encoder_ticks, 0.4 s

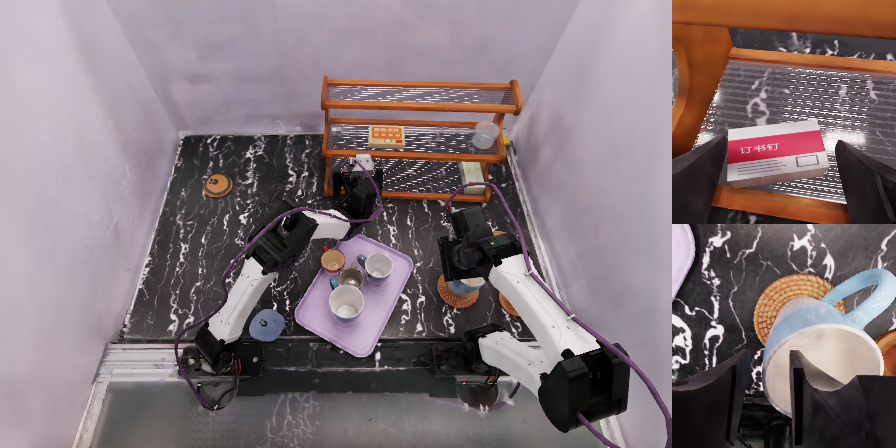R joints 17 56 43 -52 6 9, 189 -262 98, 41 2 -91, 11 -99 3, 27. L joints -44 143 92 35 -47 -10, 527 -30 43, 98 8 -18, 7 -100 -3, 90. Camera -185 0 942, 52 3 -85, 0 -100 -3
2239,2690,2535,1452,2112,2145,27,1544,3673,3098,2445,1511,1936,90

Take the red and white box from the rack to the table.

2240,2706,2626,1357,2099,2145,28,1547,3672,3100,2449,1512,1935,90
